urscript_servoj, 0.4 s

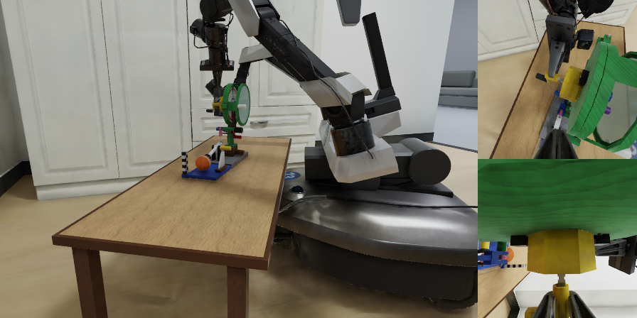R joints 12 128 -73 -35 81 -131, 411 -78 511, -7 100 -2, -1 2 100, 13. L joints -42 126 -137 67 -3 36, 376 17 580, 11 -41 -91, -96 -27 1, 0. Camera 76 1048 600, 21 -95 -25, -98 -21 0
servoj([0.2045, 2.2425, -1.2684, -0.6033, 1.4184, -2.2780]) # right
rq_move(218) # right
servoj([-0.7330, 2.2013, -2.3955, 1.1714, -0.0555, 0.6349]) # left
rq_move(255) # left

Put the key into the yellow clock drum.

servoj([0.2097, 2.2704, -1.1915, -0.9019, 1.4341, -2.0831]) # right
rq_move(255) # right
